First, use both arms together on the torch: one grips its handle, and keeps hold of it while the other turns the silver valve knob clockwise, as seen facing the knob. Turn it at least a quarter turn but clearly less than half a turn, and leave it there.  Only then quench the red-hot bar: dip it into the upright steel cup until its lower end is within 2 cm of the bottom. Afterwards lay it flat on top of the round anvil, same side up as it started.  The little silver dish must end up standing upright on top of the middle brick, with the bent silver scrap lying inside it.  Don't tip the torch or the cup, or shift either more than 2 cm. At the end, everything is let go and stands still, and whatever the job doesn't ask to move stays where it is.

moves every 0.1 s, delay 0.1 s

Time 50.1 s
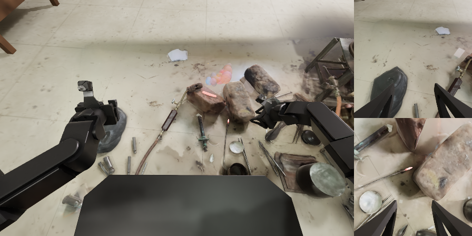C561 R594652339463583542570494572050e615576253 L438607328493550586600499508058e387573240

R588487493500526505500e526479486
R575489491500520503500e520482489
R558491493500515503500e514487492
R538495495500510502500e509492495
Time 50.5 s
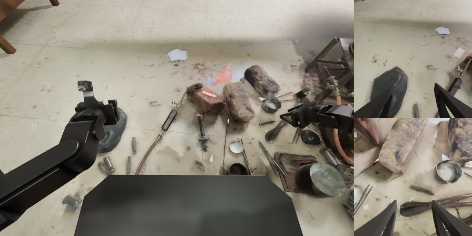C561 R621646338470579554587500549050e623570248 L438607328493550586600499508058e387573240

R521499497500506500500e505496498
R511499499
R507501497
R508502497
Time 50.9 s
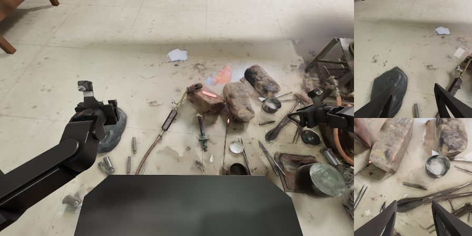C561 R624645337471578555589501545050e625568248 L438607328493550586600499508058e387573240

R508501497
R508501498
R506499499
R503501500
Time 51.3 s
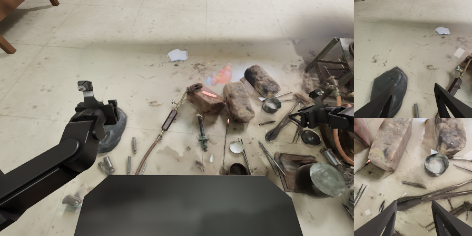C561 R626645337472578555589500545050e625568247 L438607328493550586600499508058e387573240

hold
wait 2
R500501500e501499502
R498500503500499500500e502496504
R494498505501497500500e504492508
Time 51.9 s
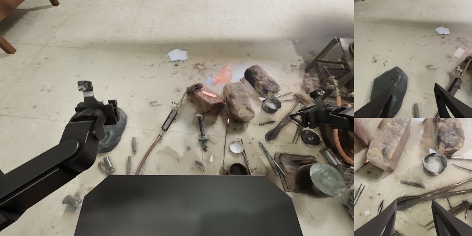C561 R626645336472579555589500545050e626567248 L438607328493550586600499508058e387573240

R493494510e505487512
R493494510501498500500e507483514
R493496506501496500500e507481515
R494497505501497500500e506481516
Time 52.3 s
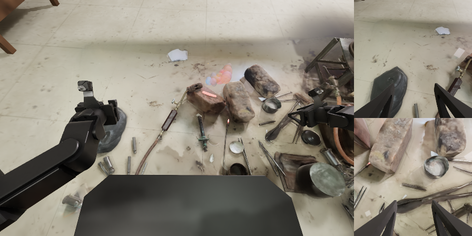C561 R623644339470577556589501546050e628562252 L438607328493550586600499508058e387573240

R499501500e506481514
R503503495498499498500e506482512
R504503494498500498500e505484510
R504502494498500498500e504487508
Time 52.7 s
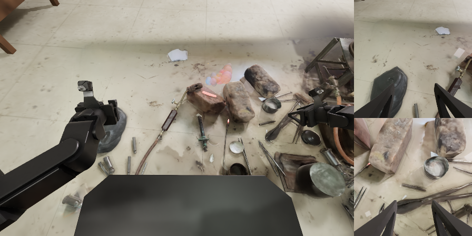C561 R625645338471578556590501545050e629556256 L438607328493550586600499508058e387573240

R501501495e503490506
R498500499e501494505
R496499502e500497503
R495498504
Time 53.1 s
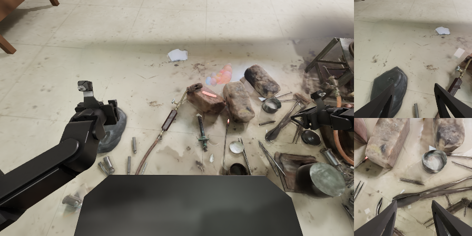C561 R627646336473579554589500545050e630552258 L438607328493550586600499508058e387573240

R496498504
R496498504
R496498504
R496499503
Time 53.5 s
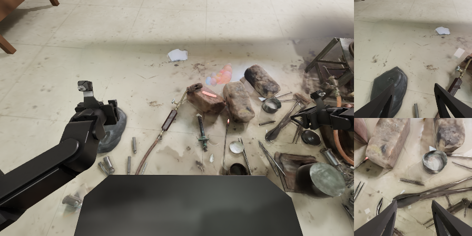C561 R627645336473579555589500545050e630552259 L438607328493550586600499508058e387573240

R497500501
R496500501
R497500501
hold
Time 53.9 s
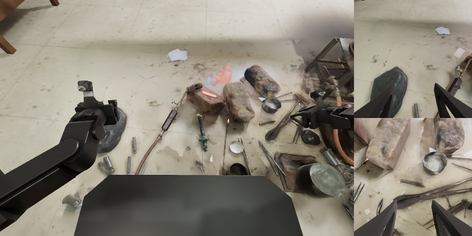C561 R627645336472579555589500545050e630552259 L438607328493550586600499508058e387573240

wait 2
B497501505
B494502511
B491503516
B489504518
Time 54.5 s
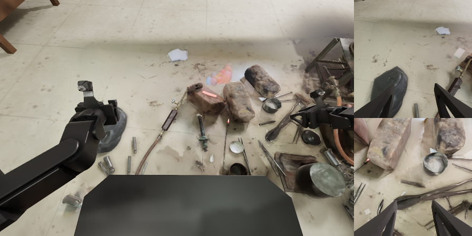C561 R625645337472579555589500546050e630552259 L437607327493550586600499509058e386573238

B488505520
B488505520
B488505520
B488504519
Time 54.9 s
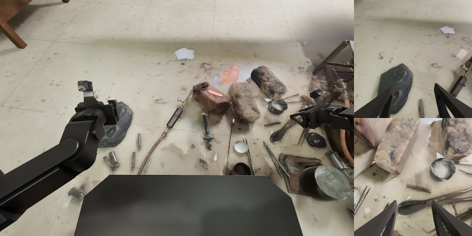C561 R626649337472579555589500545050e630556259 L438611328493550586600499508058e387577241

B488504519
B488504519
B488504519
B491503520
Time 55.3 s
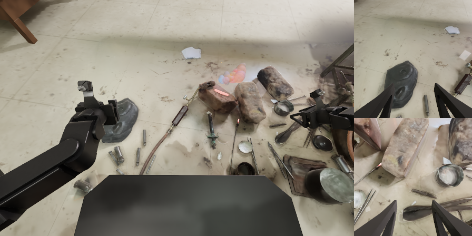C561 R626650338472579555589500546050e631557260 L438612327493550586600499509058e388578239

B494502520
B497500520
B499500520
B500499520
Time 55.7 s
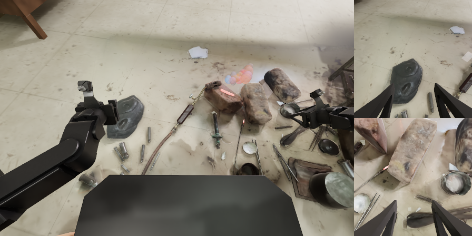C561 R627650337472579555589500546050e632557260 L439612327493550586600499509058e388578239

B500498520
B500498520
B500497520
B501497520
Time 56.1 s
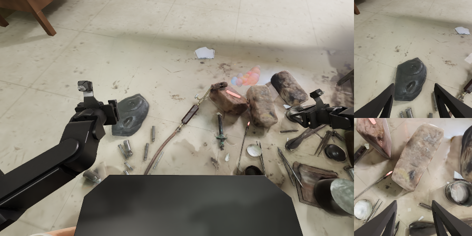C561 R628655339472579555589500546050e633562261 L441617328492550586600499509058e390583240

B501497520
B501497520
B501496520
B501496520
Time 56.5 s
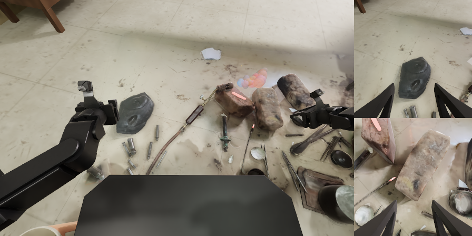C561 R631653337472579555589500546050e635560259 L443615327493550586600499509058e392581239

B501496520
B501497520
B501497520
B501497520
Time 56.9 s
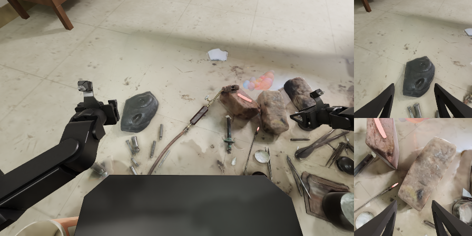C561 R631653336472579555589500545050e635560258 L443615327493550586600499508058e392581239

B501496520
B501496520
B501496520
B501496520
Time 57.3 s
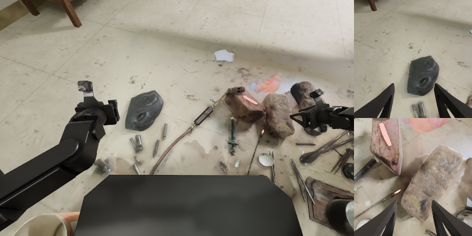C561 R628647338472579555589500545050e632554260 L440609328493550586600499509058e389575240

B501497520
B501497520
B501497520
B501496520
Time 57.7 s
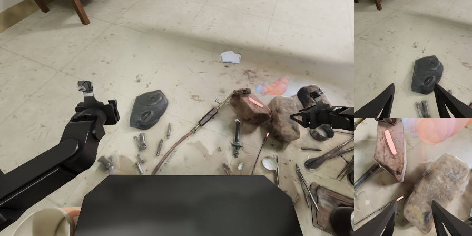C561 R628647338472579555589500545050e632554260 L440609328493550586600499509058e389575240

B501496520
B501496520
B501497520
B501497520
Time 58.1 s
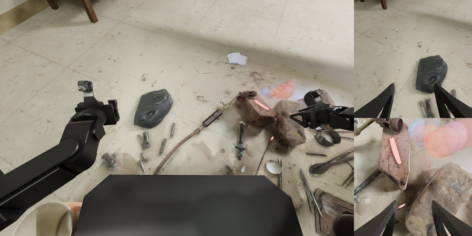C561 R626651339471579555589500546050e631558261 L439613328492550586600499509058e388579240

B501497520
B501496520
B500496520
B500496520
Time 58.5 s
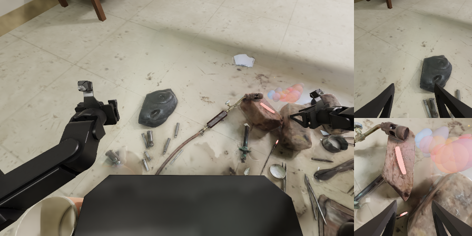C561 R625649336472579555589500545050e630556258 L437611326493550586600499508058e386577239

B501496520
B501497520
B501497520
B501497520
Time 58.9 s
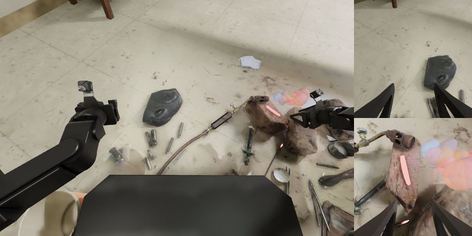C561 R626649336472579555589500545050e630556258 L438611327493550586600499508058e387577239

B501496520
B501496520
B501496520
B500496520
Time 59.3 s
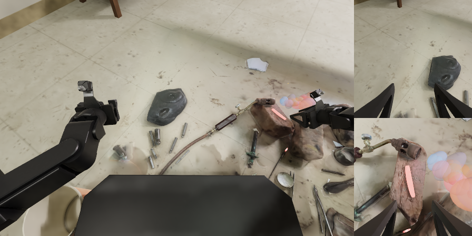C561 R625650338471579555589500546050e631556260 L437612326492550586600499510058e388578238

B500496520
B500496520
B501497520
B501497514
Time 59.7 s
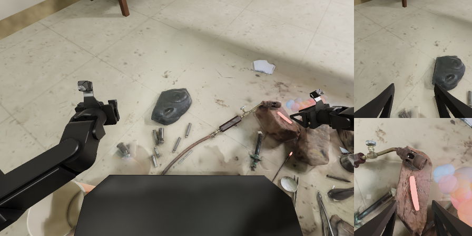C561 R632649340472579555589500546050e637556262 L444611329492550586600499509058e394577241

B501498509
hold
hold
hold
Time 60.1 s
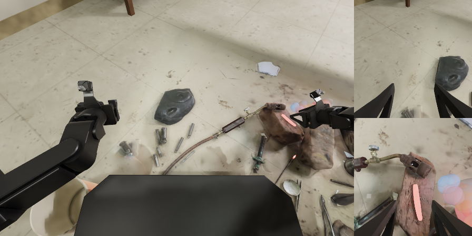C561 R633649340472579555589500546050e637556262 L445611330493550586600499509058e394577242

hold
R503508499500501500500
R504514498
R506515497
R504515497498501498500
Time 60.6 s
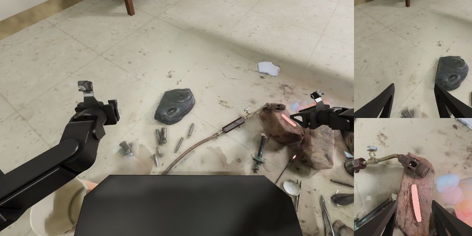C561 R633651340472578556590501544050e636557263 L445611330493550586600499509058e394577242

R504513499
R504513499500501499500
R504512499
R504512497
